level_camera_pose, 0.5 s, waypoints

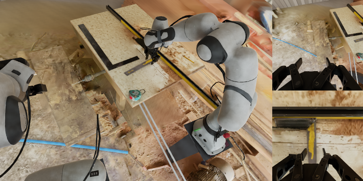R 221 937 831, 0 100 -9, 63 -7 -78, 60. L -344 595 308, -19 88 43, 92 1 38, 88. Camera 992, 11 85 51, 99 -12 0
R555734458500600491563493422060 L414649327481588543592501538088

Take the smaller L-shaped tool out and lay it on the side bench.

R556739462501600494561494421060
